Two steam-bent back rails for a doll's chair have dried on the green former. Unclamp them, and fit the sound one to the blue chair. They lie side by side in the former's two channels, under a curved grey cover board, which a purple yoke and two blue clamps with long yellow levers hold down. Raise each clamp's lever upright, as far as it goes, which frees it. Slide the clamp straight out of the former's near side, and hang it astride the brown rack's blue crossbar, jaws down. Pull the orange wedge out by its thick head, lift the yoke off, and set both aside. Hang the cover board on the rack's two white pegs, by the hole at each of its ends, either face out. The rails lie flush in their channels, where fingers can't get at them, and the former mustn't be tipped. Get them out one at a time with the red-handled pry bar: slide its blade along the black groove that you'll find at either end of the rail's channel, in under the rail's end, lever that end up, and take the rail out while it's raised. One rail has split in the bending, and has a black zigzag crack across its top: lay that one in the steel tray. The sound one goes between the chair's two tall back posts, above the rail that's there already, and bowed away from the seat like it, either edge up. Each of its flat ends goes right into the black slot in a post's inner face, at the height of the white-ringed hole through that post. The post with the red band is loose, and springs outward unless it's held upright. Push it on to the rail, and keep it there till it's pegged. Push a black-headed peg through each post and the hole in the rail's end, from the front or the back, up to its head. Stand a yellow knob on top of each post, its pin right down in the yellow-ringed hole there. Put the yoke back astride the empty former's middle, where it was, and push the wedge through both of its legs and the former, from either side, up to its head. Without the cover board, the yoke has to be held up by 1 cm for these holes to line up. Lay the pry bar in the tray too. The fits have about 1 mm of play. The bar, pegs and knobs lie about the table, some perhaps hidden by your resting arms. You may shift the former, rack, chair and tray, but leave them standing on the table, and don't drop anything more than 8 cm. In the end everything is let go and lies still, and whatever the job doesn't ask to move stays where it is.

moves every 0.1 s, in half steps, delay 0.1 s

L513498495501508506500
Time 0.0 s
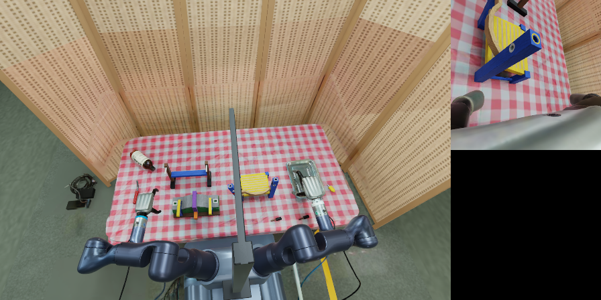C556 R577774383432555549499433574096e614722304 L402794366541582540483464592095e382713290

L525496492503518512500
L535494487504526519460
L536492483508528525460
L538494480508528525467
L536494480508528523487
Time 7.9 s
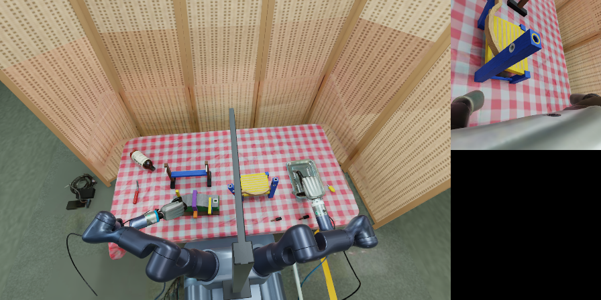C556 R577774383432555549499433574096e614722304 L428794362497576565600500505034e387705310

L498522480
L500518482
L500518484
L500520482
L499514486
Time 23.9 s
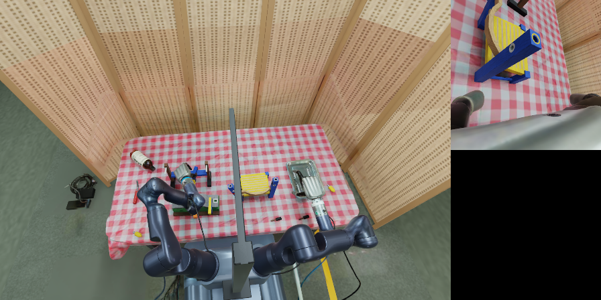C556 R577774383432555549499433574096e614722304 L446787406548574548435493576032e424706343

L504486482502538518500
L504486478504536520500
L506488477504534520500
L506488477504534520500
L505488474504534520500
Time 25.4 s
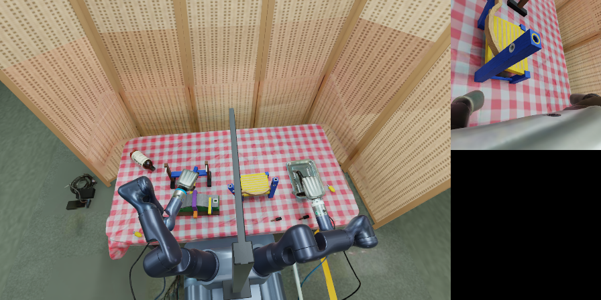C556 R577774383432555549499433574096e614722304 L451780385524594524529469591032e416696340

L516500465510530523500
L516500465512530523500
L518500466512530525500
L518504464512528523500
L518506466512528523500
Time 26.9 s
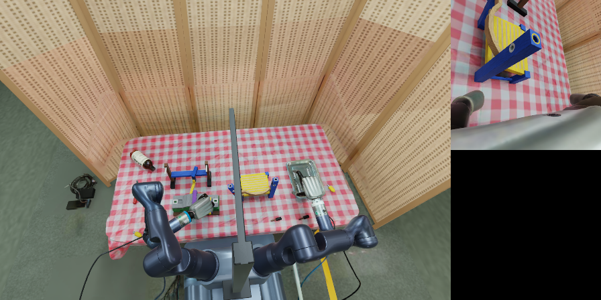C556 R577774383432555549499433574096e614722304 L463785359493584554596490528032e423709343

L516516478503516506500
L516516480509518509500
L519518474507518509500
L512514479505514507500
L510512483504512504500
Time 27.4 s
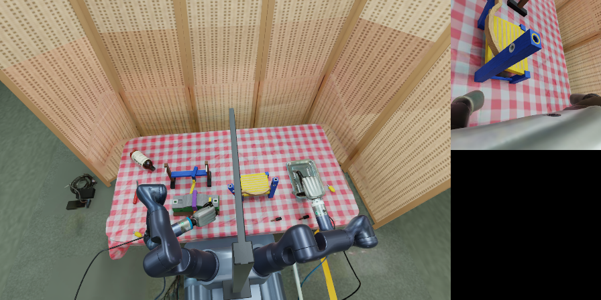C556 R577774383432555549499433574096e614722304 L467789353496579561599496512032e425714342

L507510487504510502500
L507508487504508502500
L507508489502506502500
L507508489502506502500
L507508491504508502500
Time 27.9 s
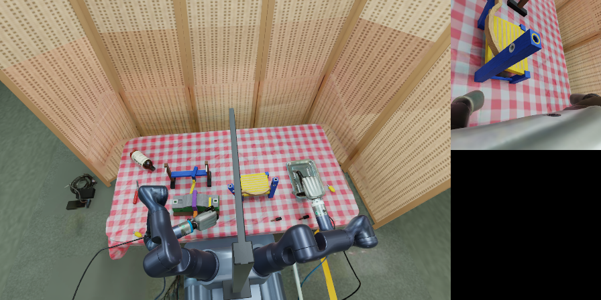C556 R577774383432555549499433574096e614722304 L469791350498577563600498505032e426716342

L505508490502506502500
L503504494
L502502496
hold
hold
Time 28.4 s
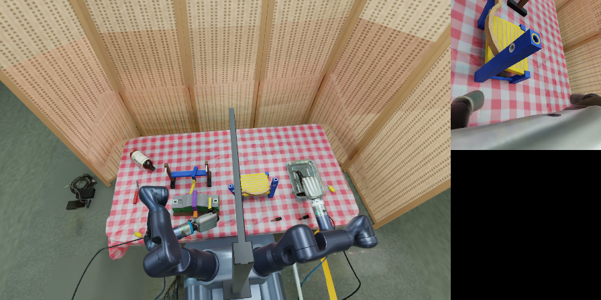C556 R577774383432555549499433574096e614722304 L469792349499577564600500502032e426717342

L501516510
L502530522
L501532528
L502528524
L503514514502500500474
L502504504502500500474
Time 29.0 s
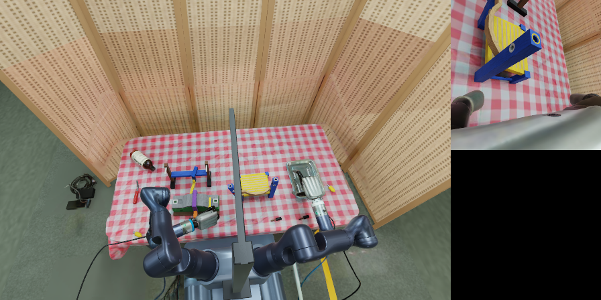C556 R577774383432555549499433574096e614722304 L469798354499577564600500502028e427719342

L502500500500500498488
hold
hold
hold
L502490502
L501480506504500500500
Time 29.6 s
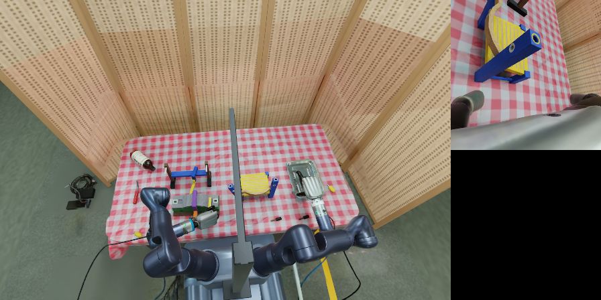C556 R577774383432555549499433574096e614722304 L469798354499577564600499502014e427719342

L501472512
L502468516506500499500
L502466520508500499500
L502466524510500499500
L501466528510500497500
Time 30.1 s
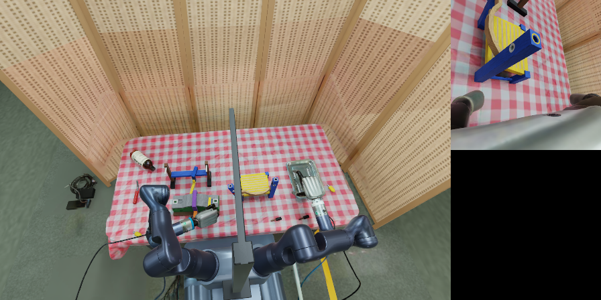C556 R577774383432555549499433574096e614722304 L469794355498576565600501502014e427715343

L501466530508500497500
L503468530508500497500
L503470532510500499500
L501474534510500499500
L500474536508500499500
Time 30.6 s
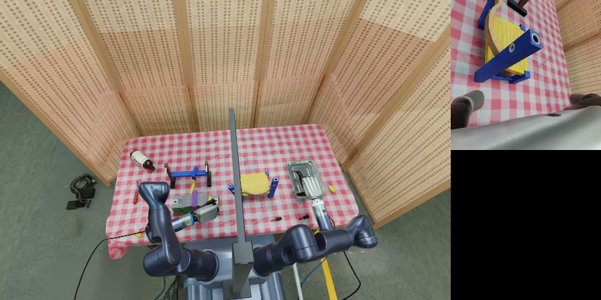C556 R577774383432555549499433574096e614722304 L469789360499573569600500501014e428711344

L500478536510500499500
L498480538510498499500
L498484540510498499500
L498486540510498501500
L496488540508498501500
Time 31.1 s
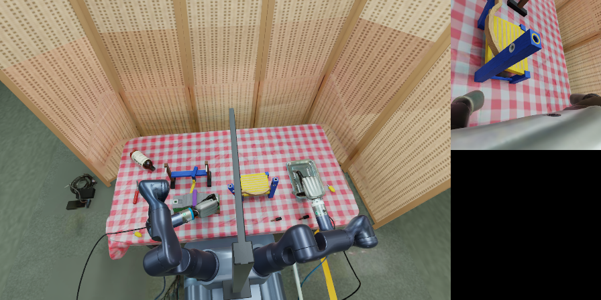C556 R577774383432555549499433574096e614722304 L470786366500570572600499501014e428708344

L494490540508498501500
L494496540510498503500
L494500542510498503500
L492504539508498503500
L492510535506498503500
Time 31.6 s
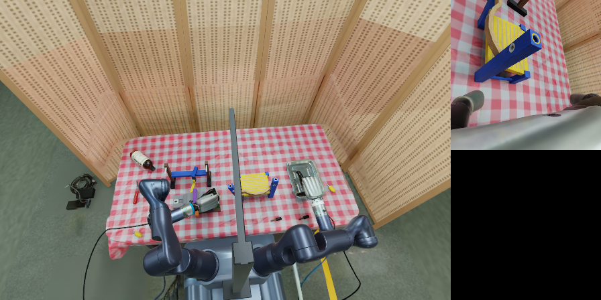C556 R577774383432555549499433574096e614722304 L470784374501566575600498501014e429707345

L492512521504498504530
L491512507500500504530
L496506500500500502517
L498500500502500500505
hold
